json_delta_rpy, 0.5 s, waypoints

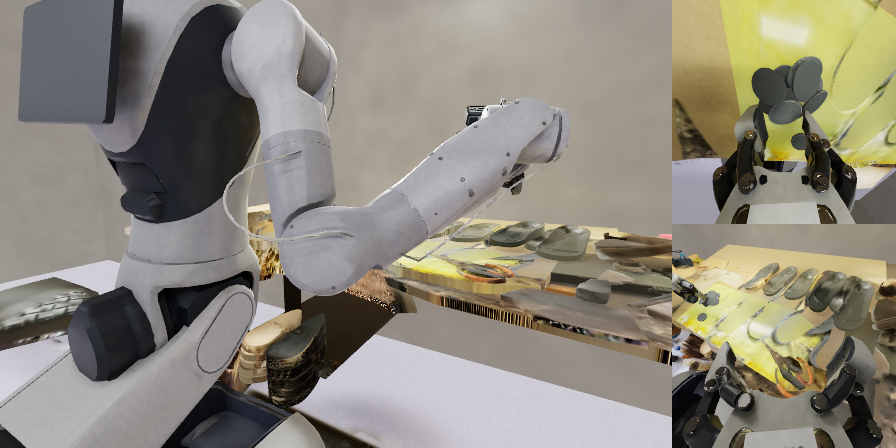R 352 -444 193, 88 37 -30, 37 -93 -5, 126. L 485 32 29, 26 -12 -96, 21 -96 17, 49. Camera -410 -588 235, 83 54 -17, 54 -84 -1

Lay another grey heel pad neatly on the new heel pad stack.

{"left": {"position": {"x": 0.8, "y": -0.1, "z": 0.1}, "rotation": {"roll": -0.2, "pitch": 0.3, "yaw": 0.0}, "grip": 0.20}}
